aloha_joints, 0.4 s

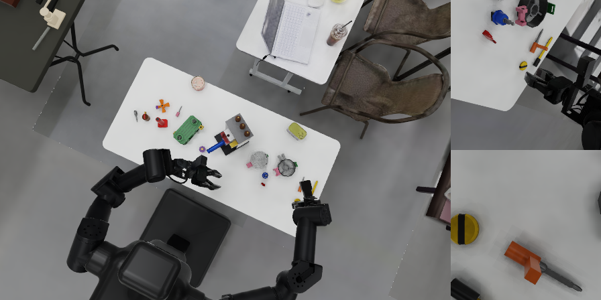R joints -69 -54 94 -64 -41 53 42, 460 -485 57, 0 1 -100, 59 -81 0, 53. L joints -20 24 -29 -117 50 67 -22, 380 -59 221, 10 -89 -45, -83 -33 45, 49. Camera 423 -72 1383, 9 4 -100, 45 -89 0
[-0.347, 0.421, -0.498, -2.038, 0.875, 1.172, -0.392, 0.46, -1.204, -0.940, 1.646, -1.116, -0.719, 0.928, 0.732, 0.50]

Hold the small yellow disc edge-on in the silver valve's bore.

[-0.347, 0.421, -0.498, -2.038, 0.875, 1.172, -0.392, 0.46, -1.155, -0.905, 1.640, -1.033, -0.726, 0.857, 0.716, 0.50]
